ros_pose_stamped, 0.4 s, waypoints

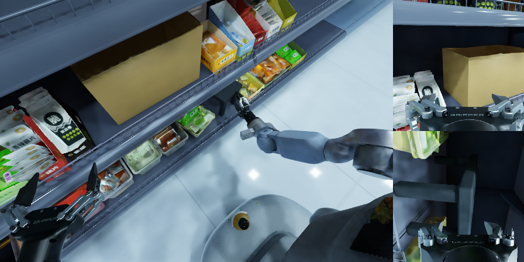R 571 -391 -227, 94 -30 -15, 17 3 99, 78. L 468 275 196, 86 -46 -21, -47 -88 -1, 103. Camera 231 147 537, 37 -30 -88, -63 -78 0
right_pose: {position: {x: 0.5713, y: -0.3913, z: -0.2273}, orientation: {x: 0.594, y: 0.472, z: 0.363, w: 0.542}}
right_gripper: {position: 0.0775}
left_pose: {position: {x: 0.4675, y: 0.2748, z: 0.1960}, orientation: {x: 0.755, y: -0.190, z: 0.610, w: 0.150}}
left_gripper: {position: 0.1026}

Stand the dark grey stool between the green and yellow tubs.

right_pose: {position: {x: 0.5261, y: -0.3877, z: -0.1959}, orientation: {x: 0.566, y: 0.496, z: 0.398, w: 0.525}}
right_gripper: {position: 0.1025}
left_pose: {position: {x: 0.4672, y: 0.2750, z: 0.1969}, orientation: {x: 0.753, y: -0.188, z: 0.612, w: 0.153}}
left_gripper: {position: 0.1034}
